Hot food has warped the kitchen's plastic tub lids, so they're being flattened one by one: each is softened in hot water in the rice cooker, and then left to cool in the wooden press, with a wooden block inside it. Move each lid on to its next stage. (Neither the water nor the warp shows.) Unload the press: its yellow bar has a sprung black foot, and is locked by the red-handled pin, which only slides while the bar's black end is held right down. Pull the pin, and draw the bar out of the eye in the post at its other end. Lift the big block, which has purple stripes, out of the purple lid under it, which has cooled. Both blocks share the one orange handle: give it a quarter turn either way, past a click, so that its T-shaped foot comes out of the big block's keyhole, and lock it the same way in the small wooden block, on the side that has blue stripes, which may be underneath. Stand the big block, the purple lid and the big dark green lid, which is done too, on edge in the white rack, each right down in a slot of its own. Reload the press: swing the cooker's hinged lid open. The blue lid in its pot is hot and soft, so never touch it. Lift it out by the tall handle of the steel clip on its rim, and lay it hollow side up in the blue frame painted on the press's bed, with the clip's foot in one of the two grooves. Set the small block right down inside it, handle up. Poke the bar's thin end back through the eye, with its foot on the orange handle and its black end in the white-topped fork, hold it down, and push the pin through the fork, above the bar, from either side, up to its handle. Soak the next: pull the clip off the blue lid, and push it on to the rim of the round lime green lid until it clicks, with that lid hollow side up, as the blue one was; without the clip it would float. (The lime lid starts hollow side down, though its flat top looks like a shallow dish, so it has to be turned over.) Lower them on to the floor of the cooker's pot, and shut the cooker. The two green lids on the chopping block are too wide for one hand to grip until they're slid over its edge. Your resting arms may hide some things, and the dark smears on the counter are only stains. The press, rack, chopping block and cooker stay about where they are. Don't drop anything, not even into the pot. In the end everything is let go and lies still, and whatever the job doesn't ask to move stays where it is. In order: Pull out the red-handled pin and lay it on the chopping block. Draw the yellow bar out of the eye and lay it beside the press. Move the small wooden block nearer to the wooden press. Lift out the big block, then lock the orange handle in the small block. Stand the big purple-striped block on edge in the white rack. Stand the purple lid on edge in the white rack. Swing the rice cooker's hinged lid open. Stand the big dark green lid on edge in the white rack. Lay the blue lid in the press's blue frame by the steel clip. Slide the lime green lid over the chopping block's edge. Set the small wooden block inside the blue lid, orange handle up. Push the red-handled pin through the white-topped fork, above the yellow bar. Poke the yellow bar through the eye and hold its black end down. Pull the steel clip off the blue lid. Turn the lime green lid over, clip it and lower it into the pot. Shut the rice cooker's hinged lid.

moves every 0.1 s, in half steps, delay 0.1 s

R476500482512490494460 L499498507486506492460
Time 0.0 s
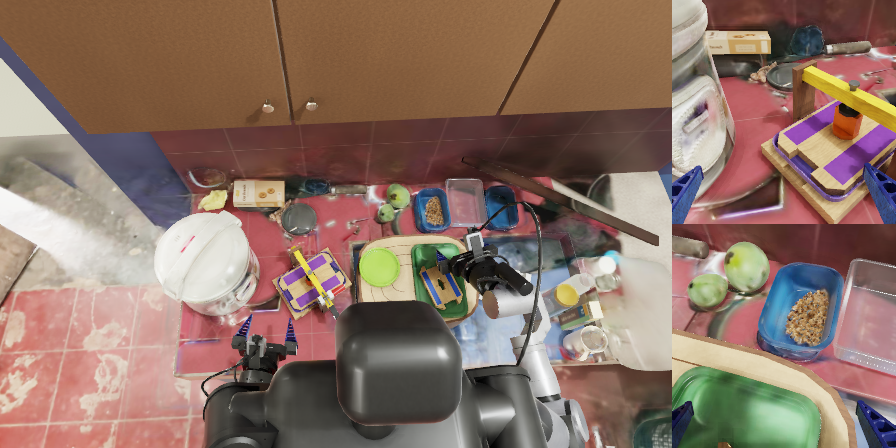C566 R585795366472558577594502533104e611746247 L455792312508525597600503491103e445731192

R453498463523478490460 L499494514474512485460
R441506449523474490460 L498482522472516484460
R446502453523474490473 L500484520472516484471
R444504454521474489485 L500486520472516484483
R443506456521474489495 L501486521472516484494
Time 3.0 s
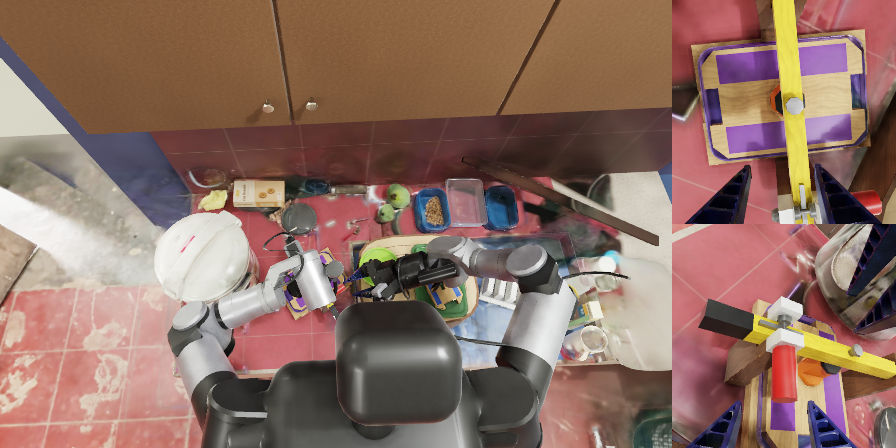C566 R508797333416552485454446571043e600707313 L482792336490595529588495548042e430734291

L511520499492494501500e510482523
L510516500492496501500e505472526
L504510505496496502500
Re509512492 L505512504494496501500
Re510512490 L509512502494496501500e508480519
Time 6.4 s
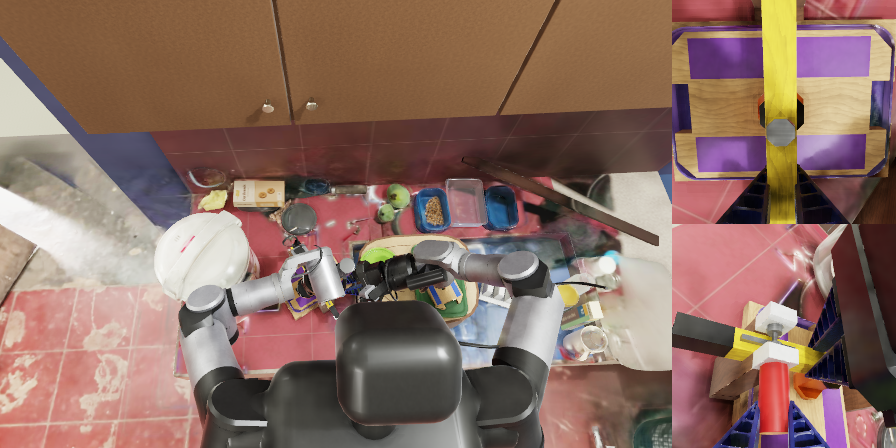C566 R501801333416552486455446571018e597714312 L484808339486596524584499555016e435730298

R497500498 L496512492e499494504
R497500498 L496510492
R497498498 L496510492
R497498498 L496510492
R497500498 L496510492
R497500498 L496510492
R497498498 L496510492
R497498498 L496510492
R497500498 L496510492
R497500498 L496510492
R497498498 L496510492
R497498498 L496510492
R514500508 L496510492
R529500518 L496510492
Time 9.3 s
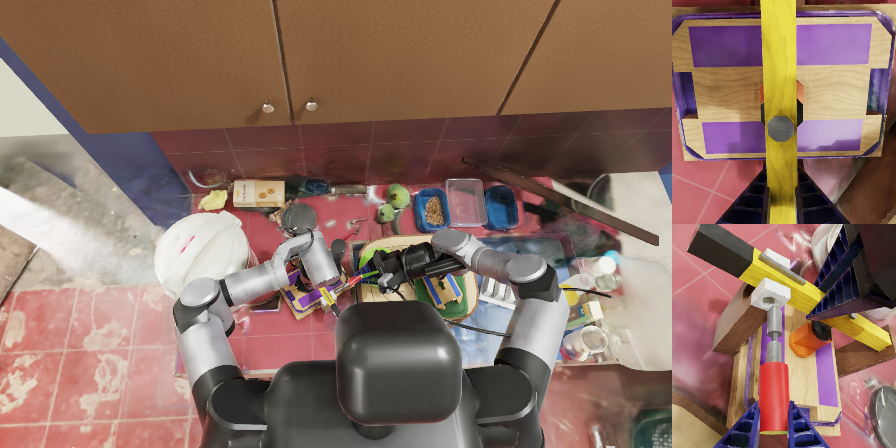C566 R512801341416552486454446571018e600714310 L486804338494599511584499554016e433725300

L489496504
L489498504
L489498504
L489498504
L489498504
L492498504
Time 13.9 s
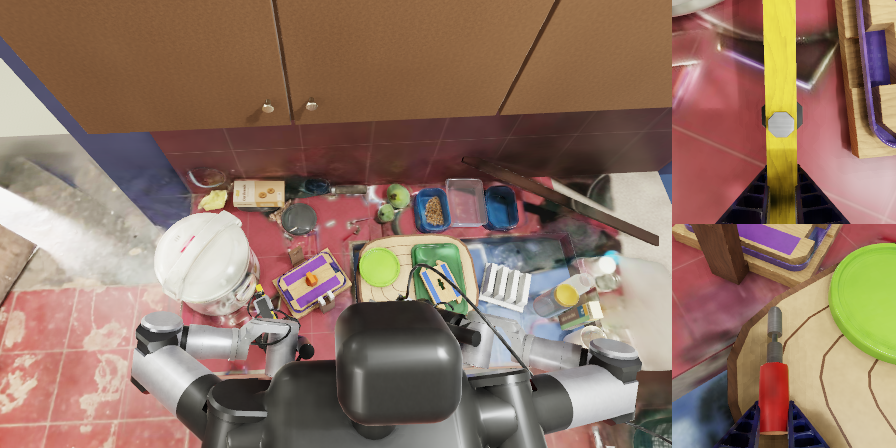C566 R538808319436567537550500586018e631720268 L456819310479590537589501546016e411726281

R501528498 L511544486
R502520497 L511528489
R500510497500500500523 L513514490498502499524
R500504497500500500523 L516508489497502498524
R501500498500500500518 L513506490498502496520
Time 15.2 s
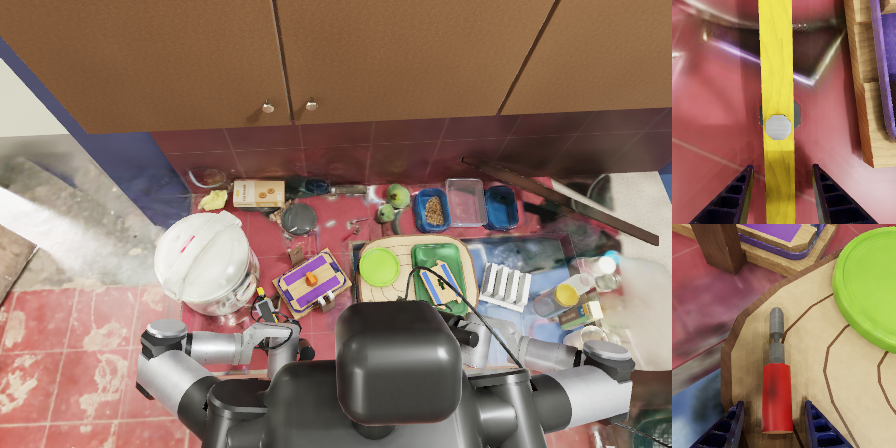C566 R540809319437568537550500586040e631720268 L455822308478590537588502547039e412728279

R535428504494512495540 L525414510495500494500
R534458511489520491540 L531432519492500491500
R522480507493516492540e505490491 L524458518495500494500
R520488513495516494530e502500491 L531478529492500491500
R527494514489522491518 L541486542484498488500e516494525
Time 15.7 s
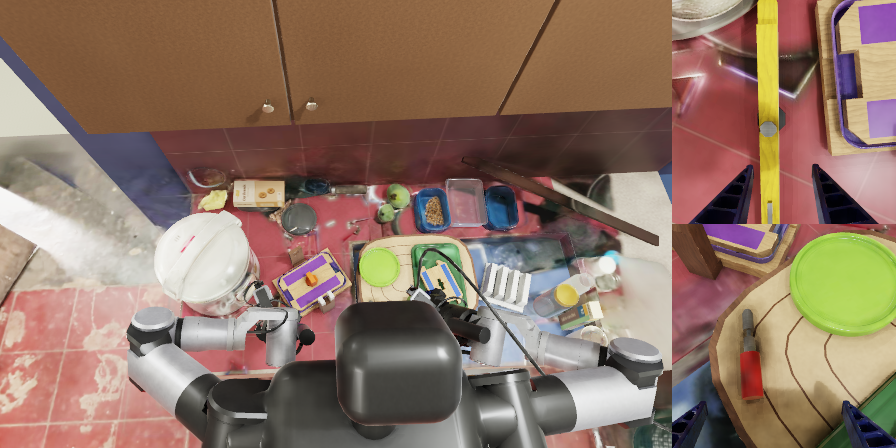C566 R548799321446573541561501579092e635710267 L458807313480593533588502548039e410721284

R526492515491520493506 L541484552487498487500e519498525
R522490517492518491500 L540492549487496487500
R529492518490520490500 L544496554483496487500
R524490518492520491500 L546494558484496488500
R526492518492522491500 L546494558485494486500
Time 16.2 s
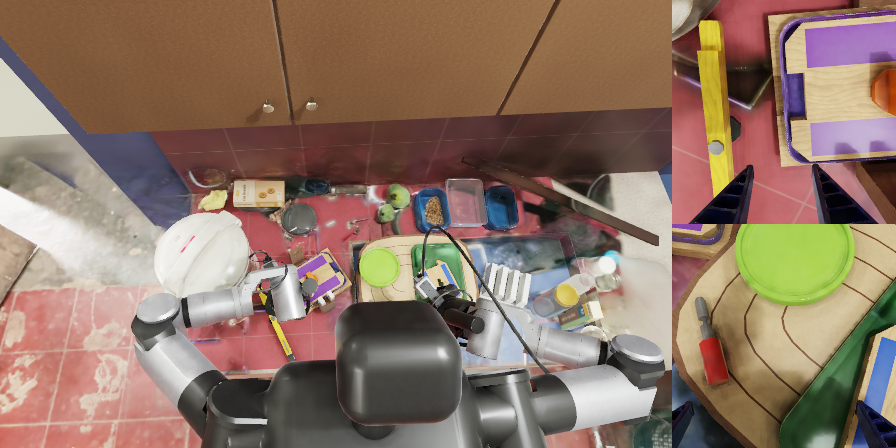C566 R556798324461582542575502566103e634709269 L465805326488597519586501550039e415719291

R526492518489522491500 L550498556483494487500
R526492518489520491500 L545498556484494488500
R533496526490518490500 L551506552487496487500
R541502529487518490500 L555514550487496487500
R542502530489518491500 L554514545486496489500
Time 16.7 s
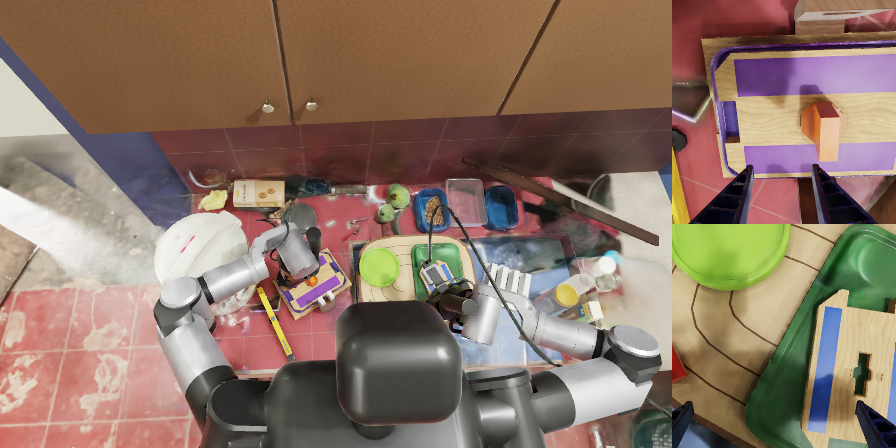C566 R565797328476589539586501550103e633709274 L475805340496600505584501554039e426719300

R524500521494510495500 L535508527492496494500
R521504519495506496500 L519504508
R525508520492506497500 L514502495
R528508519491508495500 L515502494
R522504517494506495500 L515502494
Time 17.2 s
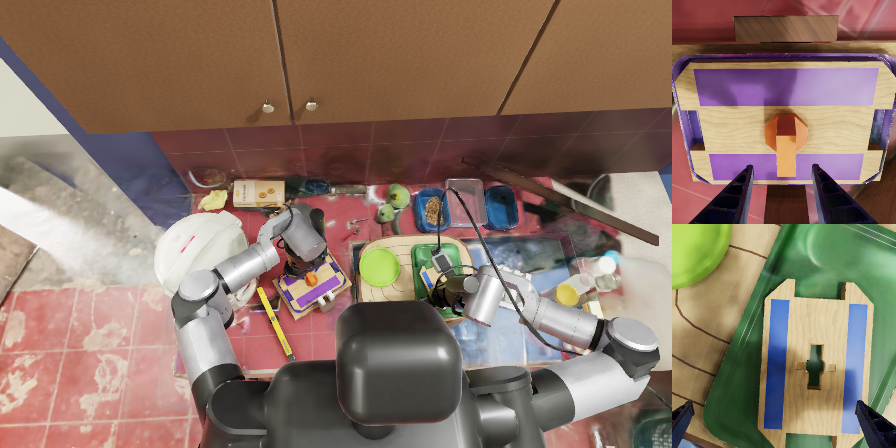C566 R572799333484593534590500543103e632708277 L479806346498600501583501556039e434720303

R516502515497504498500 L515502494
R513504513496504499500 L515502494
R511504511e496510502 L514502495
R510502510497502498500e496510502 L507502498
R510504503494504498500 L504502498
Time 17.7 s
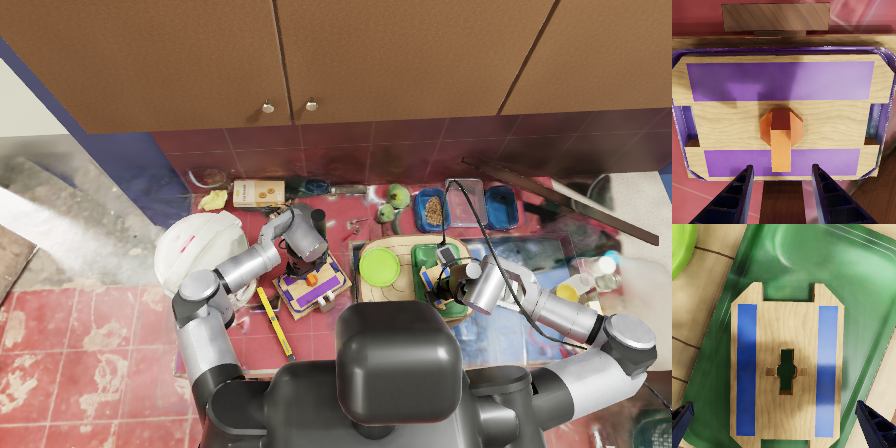C566 R577799336487594531592500540103e631709279 L480806345499600500583501555039e434720303

R509502507
R507502508
R502500504
hold
hold
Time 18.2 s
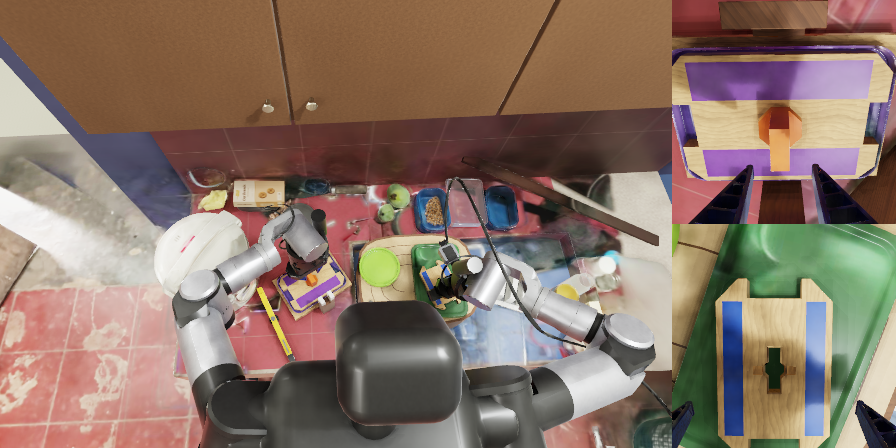C566 R578800337488595529592500538103e631710279 L480806345499600500583500555039e434720303

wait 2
R497516508
R492536514498502499500
R491546511
R494544511
R499532507
R499522504
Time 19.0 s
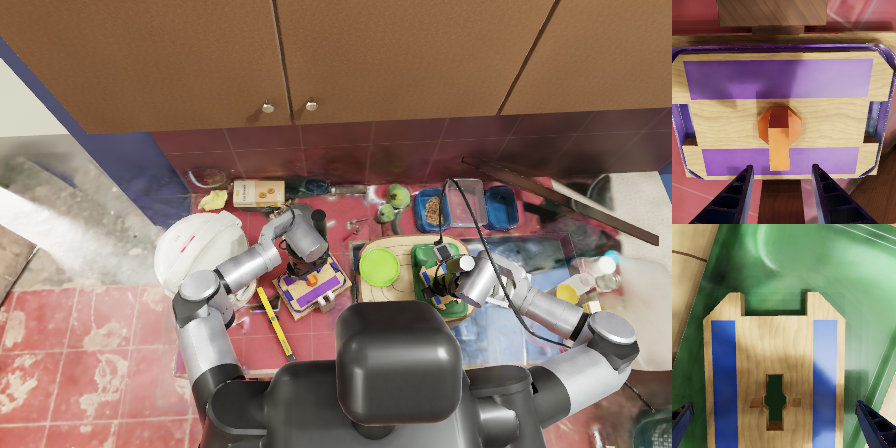C566 R577809340489595528593500537103e627716281 L480806345499600500583500555039e434720303

R499512502500500500460
R498506499500500500460
R501504498500500500460
R501504498500500500460
R501504496500500500460
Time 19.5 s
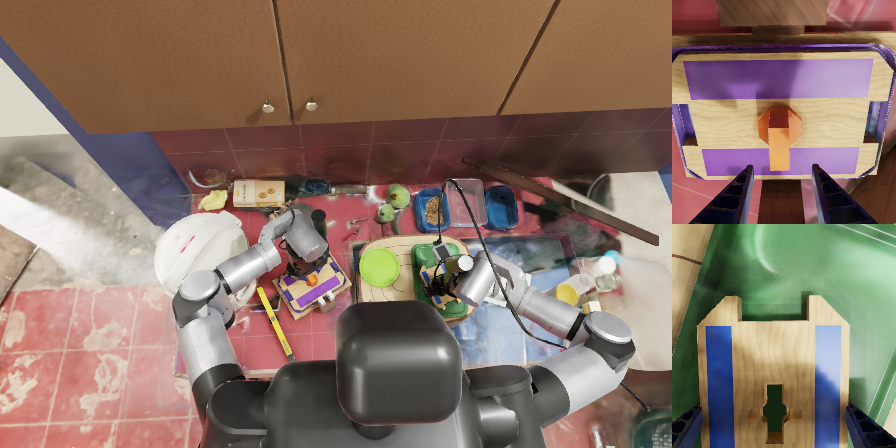C566 R577810341488595529593500537088e627717282 L480806345499600500583500555039e434720303

R501504496500500500460
R501474496
R501444496
R498446503
R475462490500492500490
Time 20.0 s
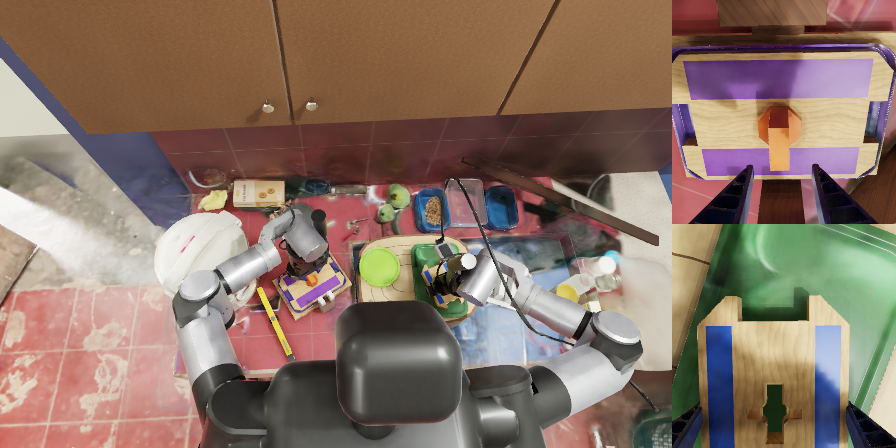C566 R577804340489595529593500537088e628714282 L480806345499600500583500555039e434720303

R455470473500488500490
R437482467502486501490
R434500461500484500490
R433508458498482499490
R460504474500488500490
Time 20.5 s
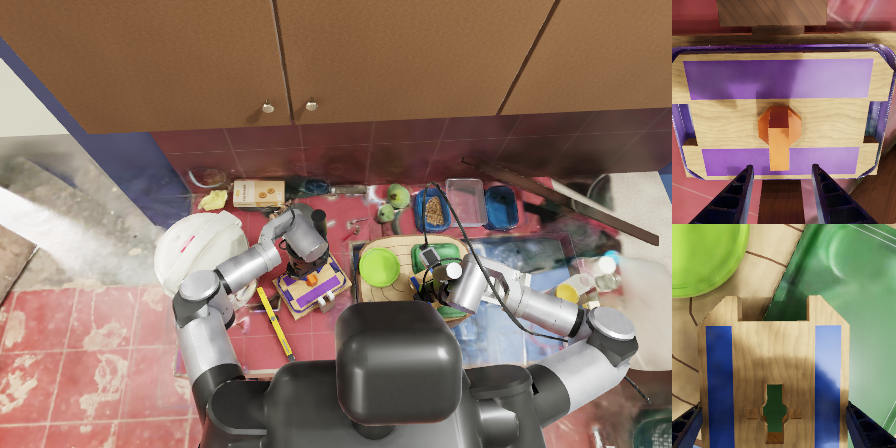C566 R565799333486595528589499546088e626715284 L480806345499600500583500555039e434720303

R460504474499490502490e484528501
R447506467500488500490e476538504
R432506457499484502490
R458504472500488500490
R458504475500490500490
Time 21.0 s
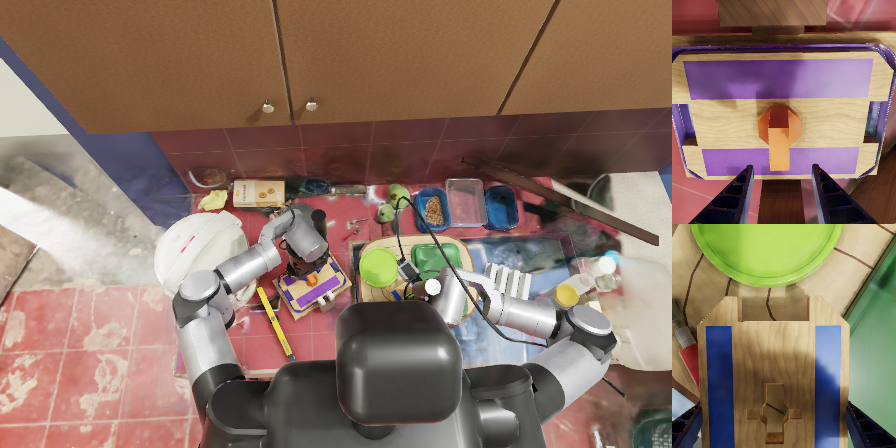C566 R552800325483595526582500557088e620724286 L480806345499600500583500555039e434720303

R447506467500486500490
R433506458499482502490
R460504474500490500490
R460504474500490500490
R447506467500486500490
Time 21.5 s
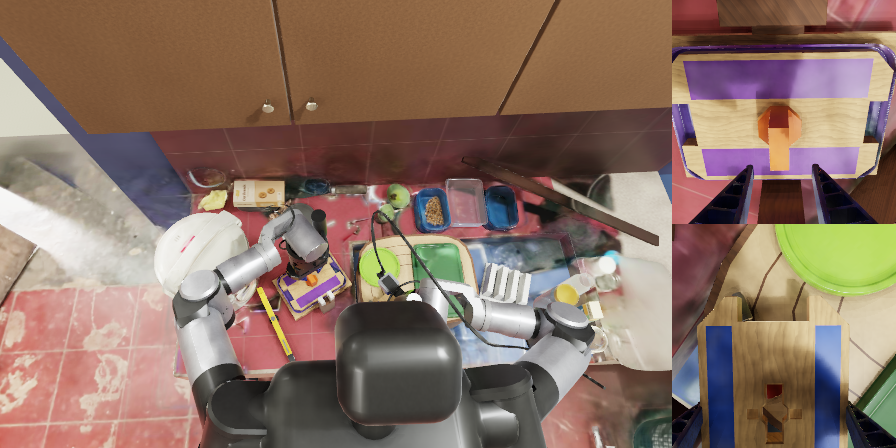C566 R541802319481595524577500564088e614729289 L480806345499600500583500555039e434720303

R433506458499484502490
R460504474500490500490
R461504475500490500490e468524503 L498512499
R449506468501486498490 L498524499
R436508458500484500490 L497530498
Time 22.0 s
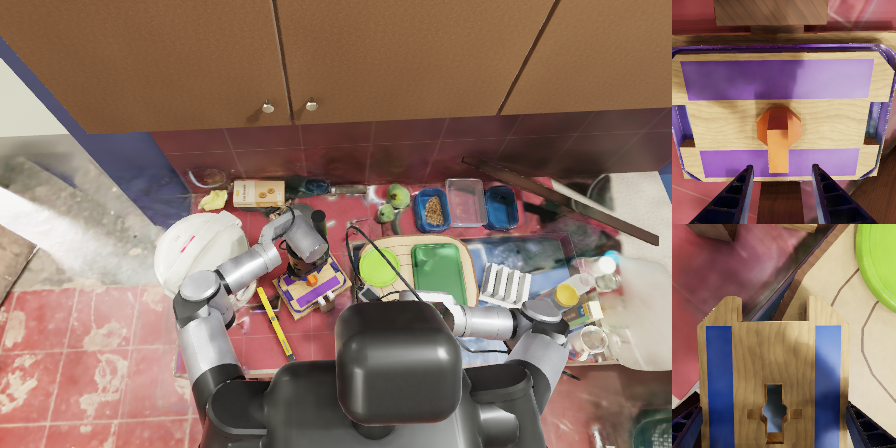C566 R528803311478595522570500572088e605736291 L481808345500600500583500555039e434721303

R461506475500490500490 L496516499
R462510478500490500490 L497516500
R450514474500486500490 L498522503
R439516465500484500490 L498528499
R443528476501484498490 L497520500
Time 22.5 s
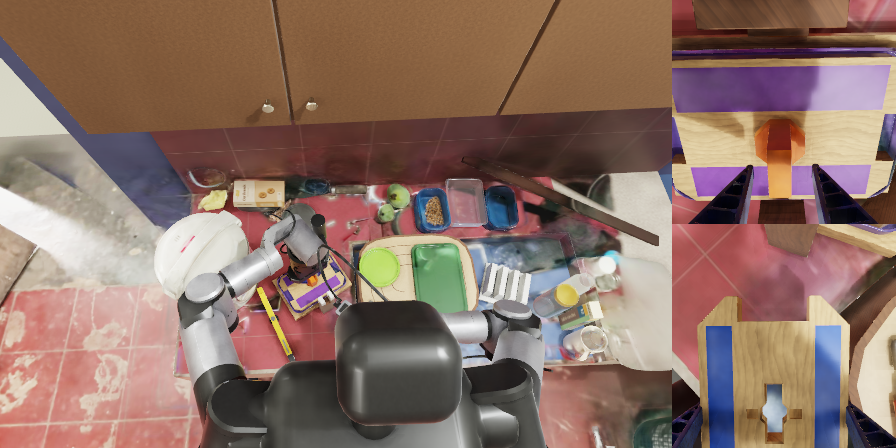C566 R514805303475595519560500580088e592742293 L480814345500600500583500555039e436723302

R444538481500484500490e449508511 L497512500
R451540488500486500490e454506510 L499508502
R456544494501486498490 L499506502500500500460
R456552498500486497490 L499502502500500500460
R454558500500486497490 L499500502500500500475
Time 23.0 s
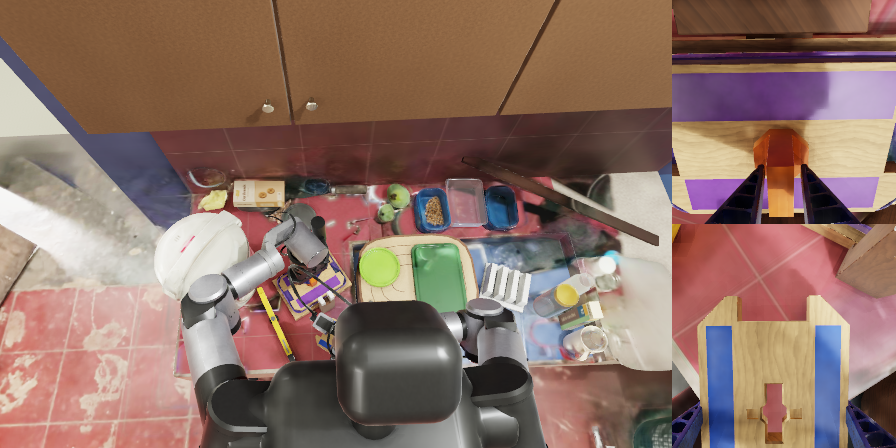C566 R501815300472595515550500587088e582744294 L480816345500600500583500555019e437725302

R473536499501490498490 L500500500500500500487
R494532501 L500500500500500500486
R499538502 L500500500500500500486
R502536497 L500478500
R502526494 L500456500
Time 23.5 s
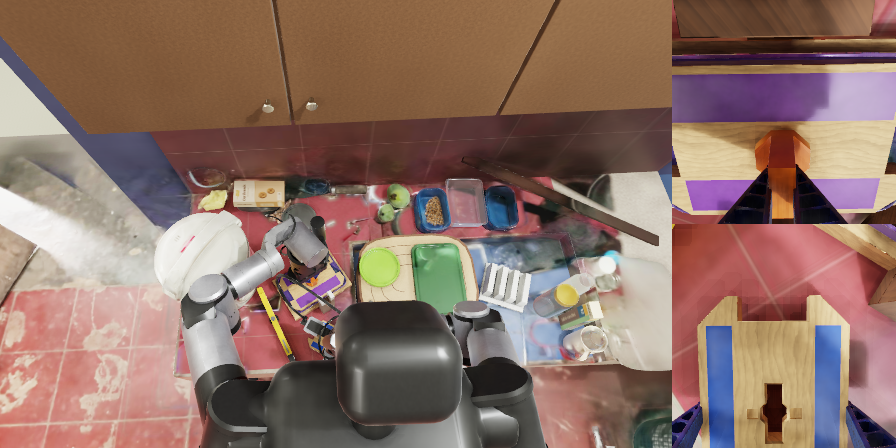C566 R496825300472595514545500589088e576746293 L480816344500600500583501555014e436724302

R500516497 L501434506
R501510496 L501424506
R500508497 L501422506
R500506497 L499450507
R501504496498500499517 L501450506
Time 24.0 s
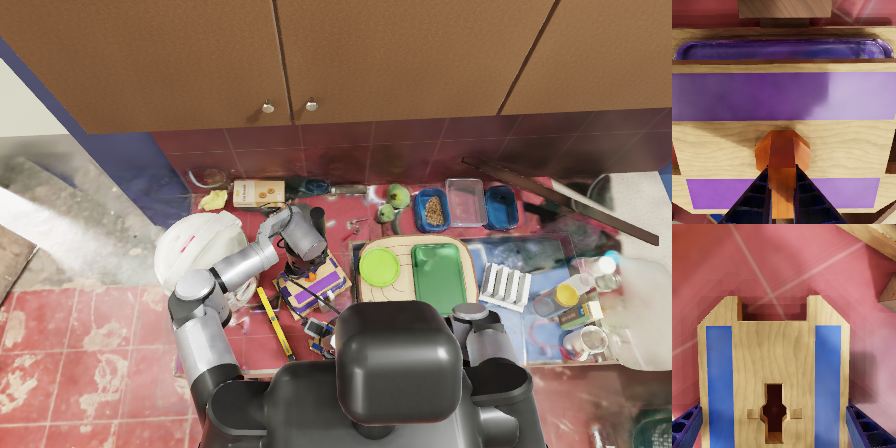C566 R496828300472595514545500589088e576747292 L480800344500600500583500555014e432717304

R501504496498500499517 L499434502
R502504497500500500515 L501418508
L502448507
R506472495 L508466506496496495490
R511442493499502502500 L512468504490490490490
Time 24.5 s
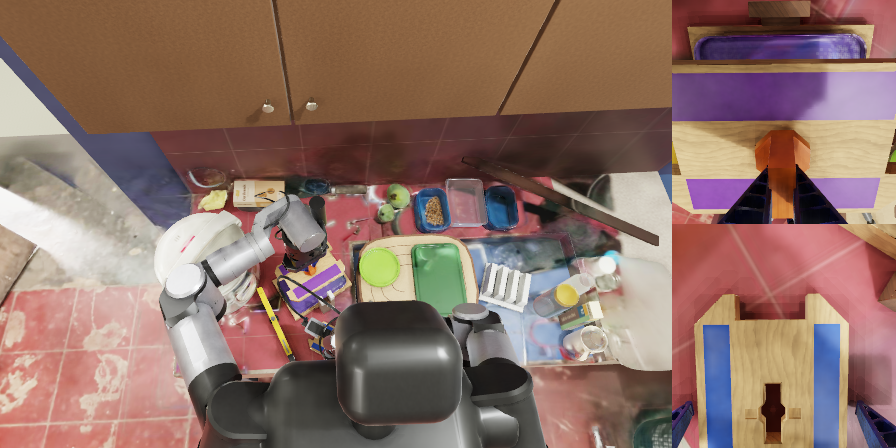C566 R497827300473595514545500589103e577746292 L481788344500600499583500556014e431712305

R507428498 L516462512489488489490
R519432505496506505460 L523466510485486486490
R528434509495512509460 L527470511482484484490
R525452510497512508460 L518478509486488489490
R531460506494516511476 L520476510484486488490
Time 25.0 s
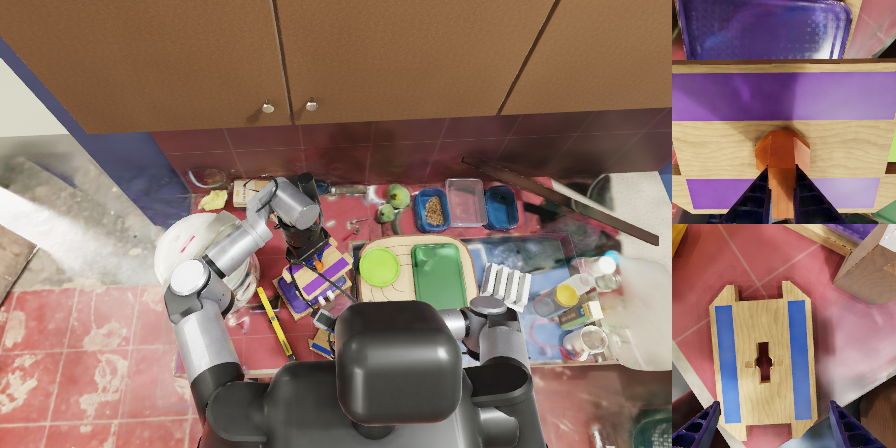C566 R502811301470594514551504586063e585743295 L486781345513598486576499565014e434710307

R546460513492524514488 L527472508481482482490e523480516
R540468511493518509500 L520476510487486487490e516478512
R538466509493518512500 L516482512487486490490
R545460514491524515500 L531480506482482484490
R539470512493520512500 L526482505487486487490
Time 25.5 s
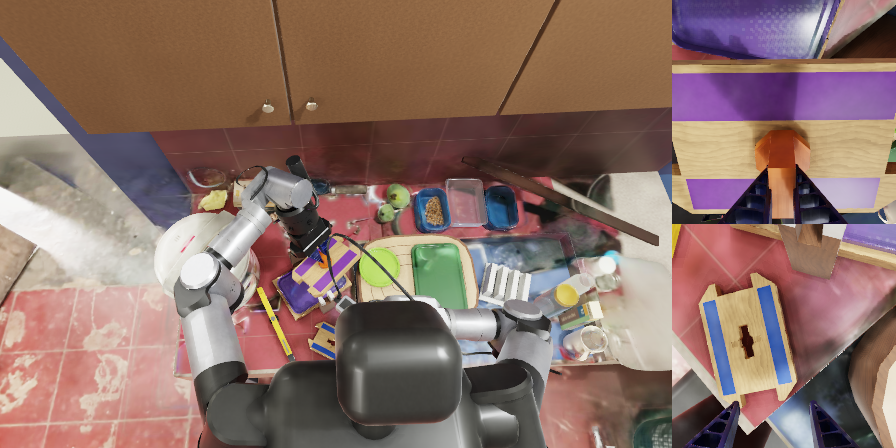C566 R513802304462592513564515575046e600739292 L492776346528592474566501575014e439708310

R536468513493520512500 L526484502490484487490
R547462511489524514500 L538484499488480483490
R540468513494518511500 L530492501490484487490
R540468513494518511500 L535496497491484485490
R546460516491524515500 L548498494491478483490e480514490
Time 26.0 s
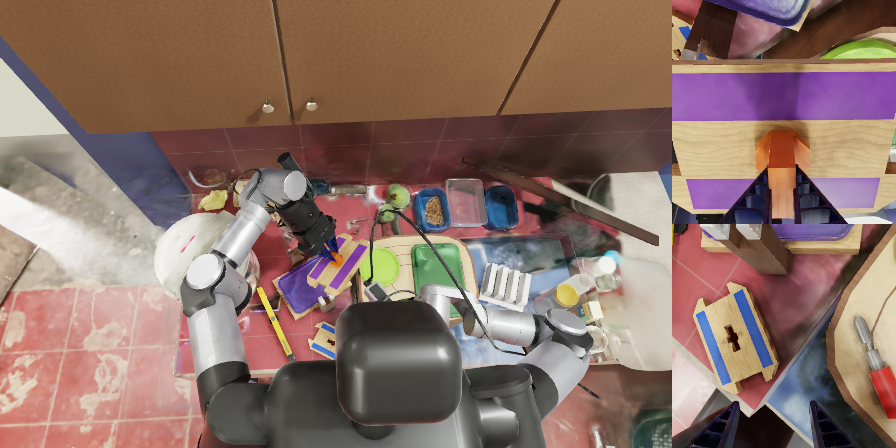C566 R524793308455588515575528561046e616731285 L500773346543585470554502584014e442710310

R539470515494520511500e544472463 L537498491493484487490e479510491
R535470517494522511500e538472461 L539506489497480488490
R540460521489528517500 L559510485496472482490
R531474519493518509500 L542504482497484488490
R524478518494518508500 L541504483497484488490
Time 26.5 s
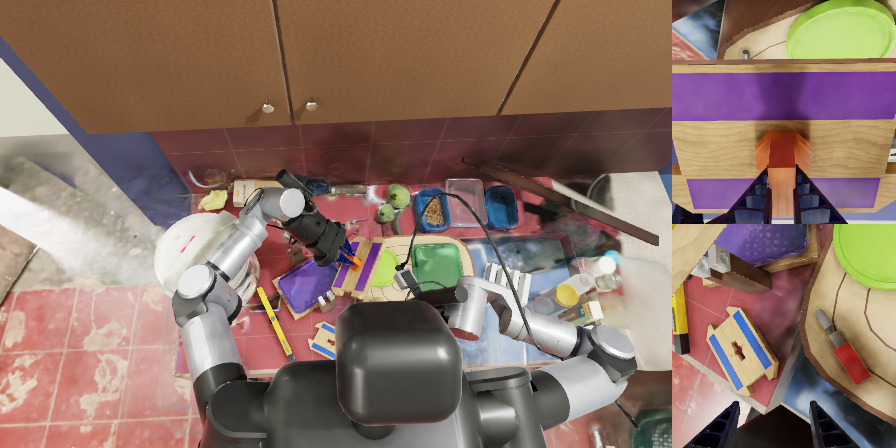C566 R533784313448583519581541542046e628720276 L512775344560576476536501593014e436717306

R526468525492524514500 L555508487498472483490
R524478521494518511500 L542510482499482489490
R519480525493520509500 L515498491
R517470531489528514500 L500494503
R514466544489532517500 L499496504
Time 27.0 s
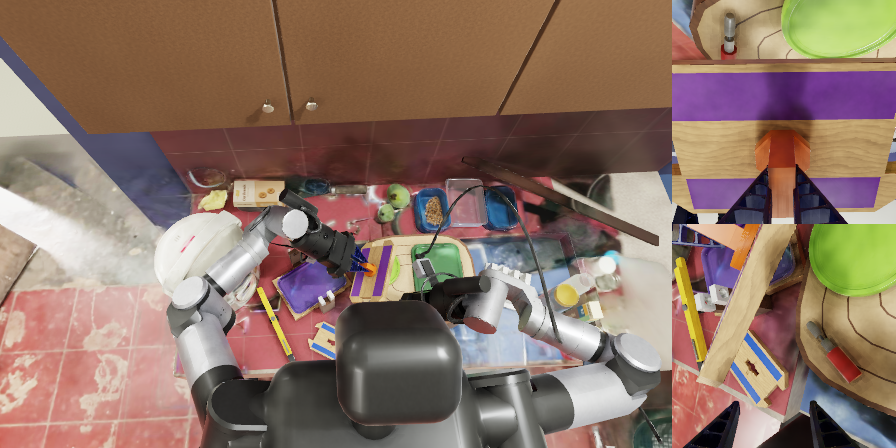C566 R538777318443579523582553523046e633713271 L521777341568571483524500597014e432722301

R508470545489532517500 L500496503
R502474542491530515500 L500496503
R499478537492524514500 L500496503
R498482529491518511500 L500496503
R499492517495510506500 L500496503
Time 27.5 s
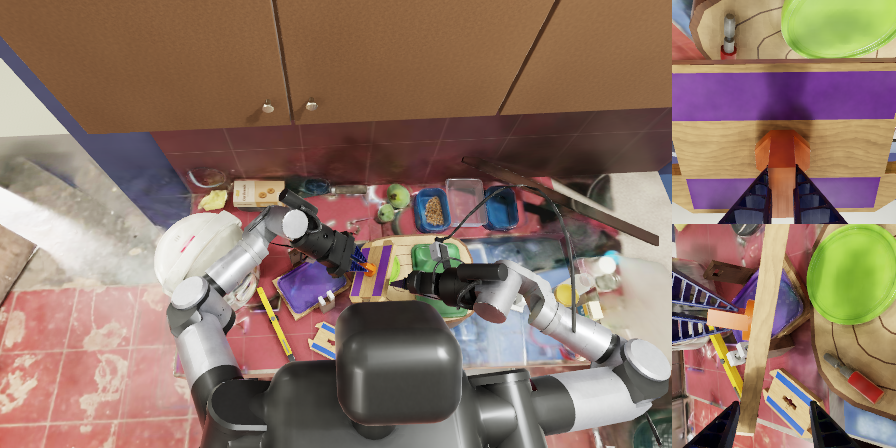C566 R539770328439573531576565497046e634711269 L521777341568571483524500597014e432722301

R499492514498508506500e497514498 L500496503
R496490515495510506500 L500496503
R499492514495510506500
R497492513499508504500
R499494512498510503500
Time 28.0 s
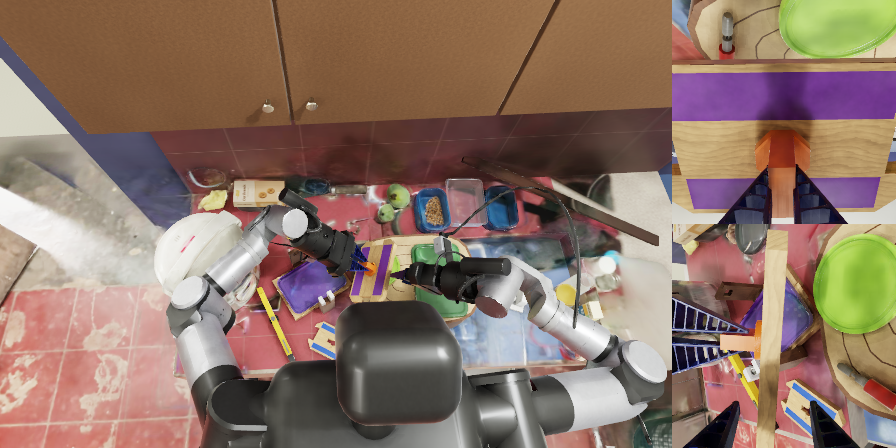C566 R539767332438571534572569489046e633713269 L521777341568571484524500597014e432722301

R498494509496508505500
R497492510496506505500
R498496509498506503500
R499498504
hold
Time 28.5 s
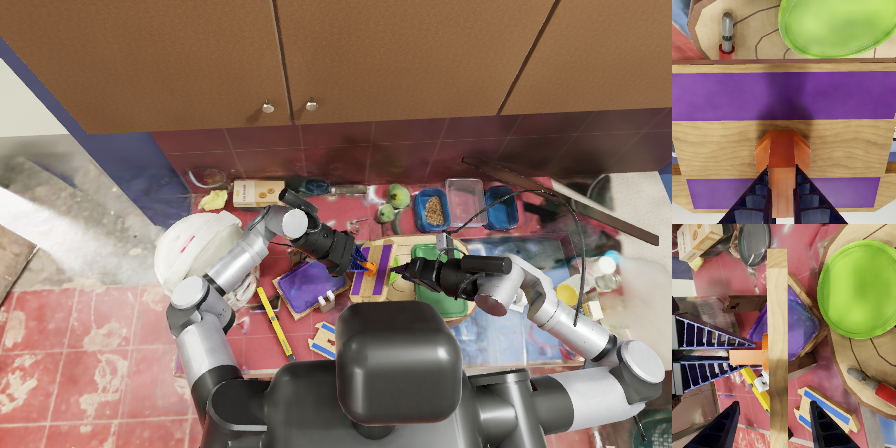C566 R538766335438570537569570483046e632715270 L521777341568571484524500597014e432722301

hold
hold
R485518506
R472536514502500501500
R468542515
R469540517
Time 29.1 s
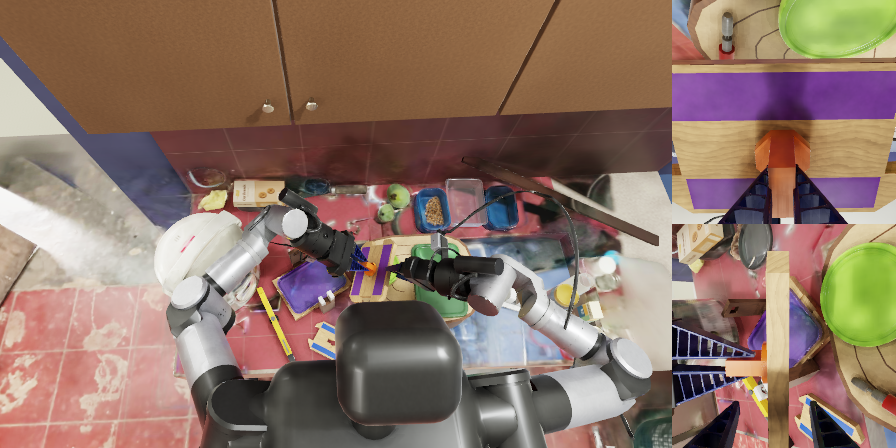C566 R535770337438569537569571484046e630719271 L521777341568571484524500597014e432722301

R476530514
R483522509
R492512504500498500460
R497506500500498500460
R500504500500500500470
